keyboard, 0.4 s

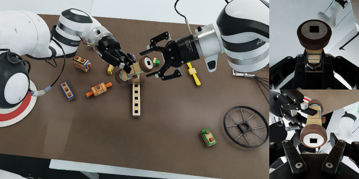R 29 541 396, -90 43 -8, 26 38 -89, 69. L -14 587 411, 61 -12 -79, 67 61 42, 32. Camera 859, -1 87 49, 100 1 0

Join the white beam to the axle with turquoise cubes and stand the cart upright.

R> d47 r18 w9 i1 q1 L> w1 x31
